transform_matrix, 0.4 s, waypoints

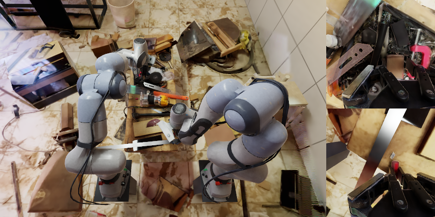R 249 -68 17, 0 0 -100, 85 53 0, 13. L 706 155 36, 0 0 -100, 84 54 0, 48. Camera -164 11 1118, 48 0 -88, 0 -100 0
right matrix: -0.533 0.846 0.000 0.249 0.846 0.533 -0.001 -0.068 0.000 0.000 -1.000 0.017; gripper: 0.013
left matrix: -0.544 0.839 0.000 0.706 0.839 0.544 0.000 0.155 0.000 0.000 -1.000 0.036; gripper: 0.048

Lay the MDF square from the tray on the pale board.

right matrix: -0.535 0.845 0.003 0.249 0.845 0.535 -0.004 -0.068 -0.005 0.000 -1.000 0.018; gripper: 0.000
left matrix: -0.538 0.843 -0.003 0.705 0.843 0.538 -0.001 0.156 0.001 -0.003 -1.000 0.035; gripper: 0.047
